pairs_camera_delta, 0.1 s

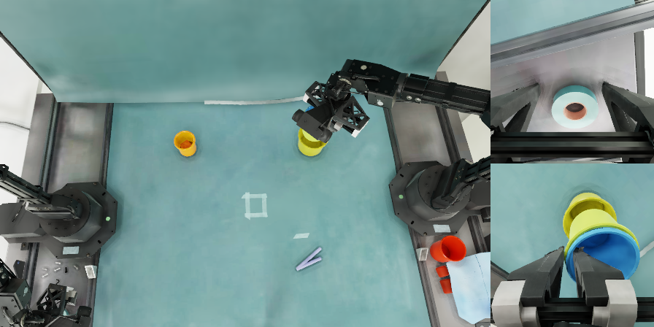R 209 -96 897, 2 38 92, -74 -61 27, 8. L -442 383 888, 3 39 92, -19 91 -38, 66. Camera 976, -2 -37 -93

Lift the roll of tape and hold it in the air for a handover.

R: position x=-37 y=-6 z=-22 rotation rx=+0.5 ry=-0.8 rz=-0.1 grip=-8 | L: position x=-22 y=-6 z=+9 rotation rx=+0.8 ry=+0.4 rz=+0.8 grip=+1
